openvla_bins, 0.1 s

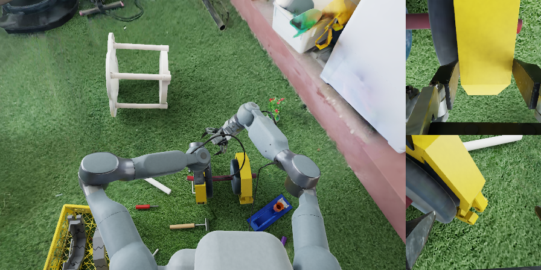R 21 61 1311, -59 50 64, -61 -79 5, 100. L -18 169 1277, 1 28 96, -100 7 -1, 50. Camera 1472, -1 -43 -90

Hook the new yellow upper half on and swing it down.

128 128 128 128 128 128 254 128 127 129 129 127 127 23
